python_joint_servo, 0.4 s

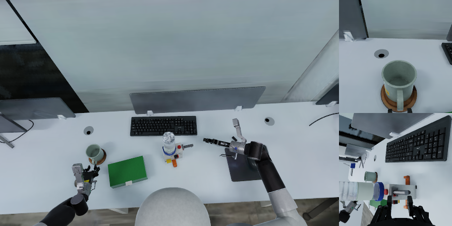R joints 20 60 -19 -91 122 55 -3, 482 -210 179, 43 80 -42, 11 -51 -85, 29. L joints -9 97 60 -114 -90 -21 21, 392 452 79, 84 8 -54, 10 -100 1, 28. Camera 55 -5 1252, 50 0 -87, -4 -100 -2
right.servo_j([0.346, 1.045, -0.336, -1.580, 2.129, 0.962, -0.052])
right.gripper.move(0.029)
left.servo_j([-0.154, 1.696, 1.047, -1.997, -1.574, -0.369, 0.375])
left.gripper.move(0.028)

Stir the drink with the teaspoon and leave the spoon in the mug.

right.gripper.move(0.030)
left.servo_j([-0.091, 1.813, 1.183, -2.104, -1.575, -0.572, 0.414])
